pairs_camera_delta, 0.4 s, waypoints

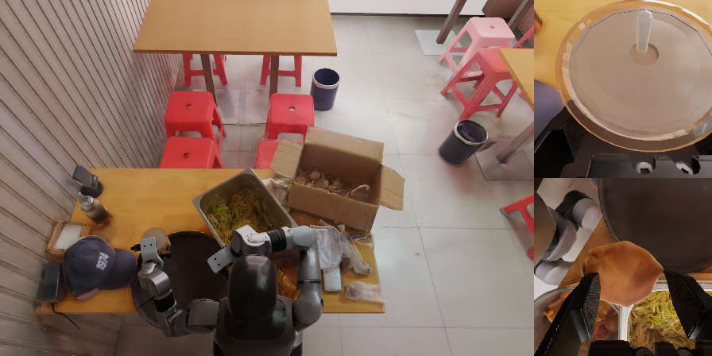R -114 281 1009, -30 67 68, -59 -69 42, 56. L -390 247 1144, -17 -31 93, 98 -16 13, 76. Camera 1193, 2 -54 -84

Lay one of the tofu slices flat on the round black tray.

R: position x=-68 y=+34 z=+36 rotation rx=+1.3 ry=+2.2 rz=-0.2 grip=-3 | L: position x=+0 y=+59 z=-21 rotation rx=-0.3 ry=+0.9 rz=+0.7 grip=-3
